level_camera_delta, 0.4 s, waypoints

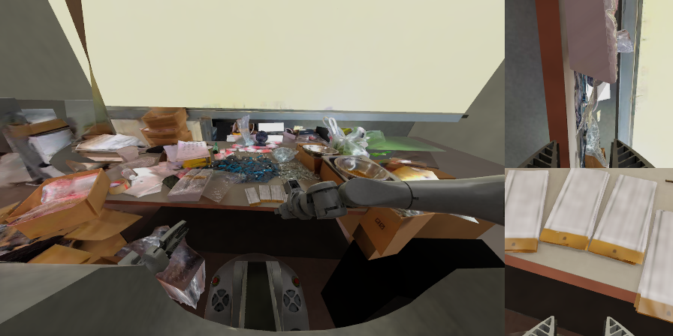R 133 509 466, -16 79 60, 97 0 25, 35. L -297 535 397, 33 0 94, 0 -100 0, 38. Base. Camera 564, 0 51 86, 100 0 0

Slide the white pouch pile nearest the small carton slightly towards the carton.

R421507628500501500502 L500500500500500500501 B501500500
